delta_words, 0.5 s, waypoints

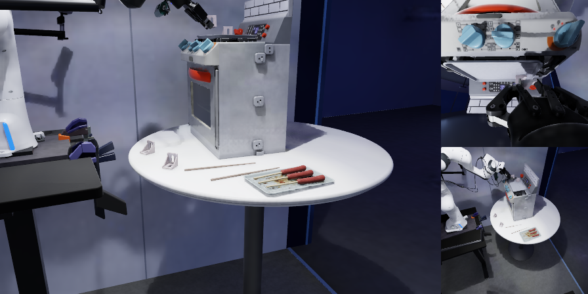R -44 -55 1335, 70 68 23, -30 -2 95, 41. Camera 367, 0 29 96, 100 0 0

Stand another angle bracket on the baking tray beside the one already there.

R right 3 down 25 near 10 tipnear 1 tipleft 1 close 10
